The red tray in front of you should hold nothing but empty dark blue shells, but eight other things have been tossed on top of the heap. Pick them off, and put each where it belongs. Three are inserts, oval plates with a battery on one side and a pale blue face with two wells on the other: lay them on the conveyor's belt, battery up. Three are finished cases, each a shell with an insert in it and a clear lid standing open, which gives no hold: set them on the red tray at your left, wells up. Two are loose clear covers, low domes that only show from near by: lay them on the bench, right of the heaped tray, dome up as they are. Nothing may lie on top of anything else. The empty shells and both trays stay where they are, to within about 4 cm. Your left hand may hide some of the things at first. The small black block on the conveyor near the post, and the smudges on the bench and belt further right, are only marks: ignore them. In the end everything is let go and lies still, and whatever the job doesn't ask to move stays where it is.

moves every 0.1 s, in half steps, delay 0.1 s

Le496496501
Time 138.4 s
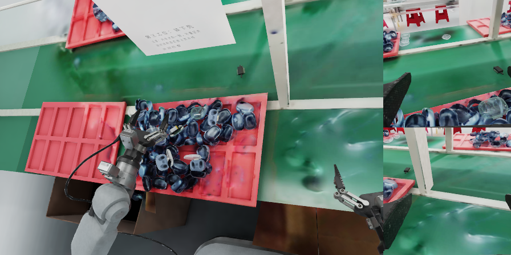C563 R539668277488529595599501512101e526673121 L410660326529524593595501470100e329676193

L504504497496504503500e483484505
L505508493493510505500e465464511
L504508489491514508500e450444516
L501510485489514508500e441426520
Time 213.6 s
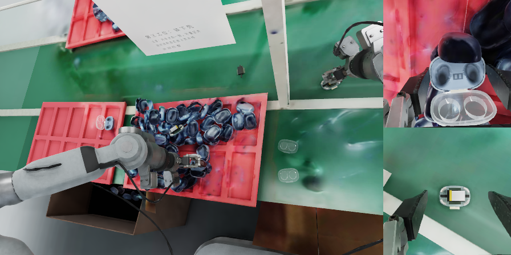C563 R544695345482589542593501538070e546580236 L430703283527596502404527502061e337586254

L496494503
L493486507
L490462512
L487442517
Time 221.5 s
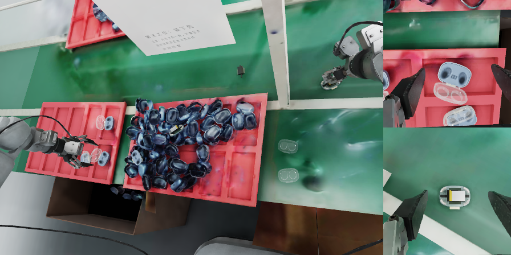C563 R544695345482589542593501538070e546580236 L333688298512599496493497400073e314580219

L573486486502468500500e504474481
L569488487504468499500e507474484
L564490483502468502500
L566494485502470500500
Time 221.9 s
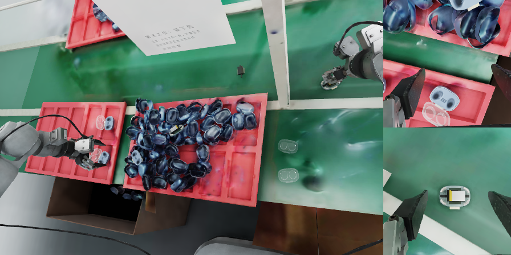C563 R544695345482589542593501538070e546580236 L348686297513599502520499402073e314577215

L541496490500484500500
L537498493502486500500e515472505
L540500496502480502500e520464506
L537504489500482502500
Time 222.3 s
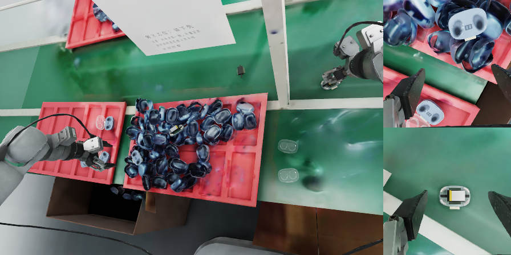C563 R544695345482589542593501538070e546580236 L358685295513599505536500407073e315574214

L521504494500490500500
L520502496500492500500e522466510
L520502498502490502500e531454512
L513504493501492504500
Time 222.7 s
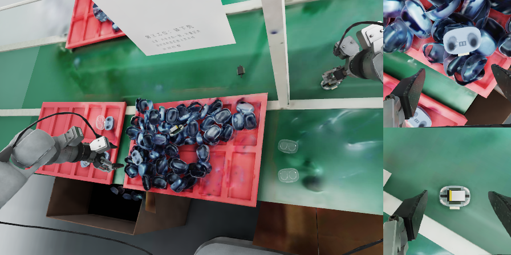C563 R544695345482589542593501538070e546580236 L363685295513599507545500411073e318570215

L513506491498492500500
L512504498500492500500e527468511
L512502500e535456513
L503504495501496504500
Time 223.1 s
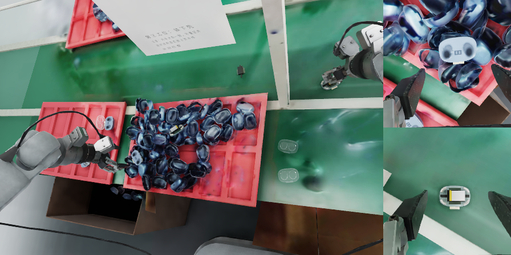C563 R544695345482589542593501538070e546580236 L367686294513599508550500413073e321565217

L507506495500492502500
L507504495e533466512
L504502499e533466512
L489502498
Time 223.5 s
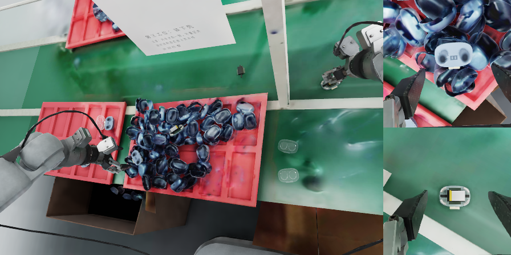C563 R544695345482589542593501538070e546580236 L369686294512599509553501415073e326561218

L494502499
hold
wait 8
L505512503502500498500
L507522505505498495500
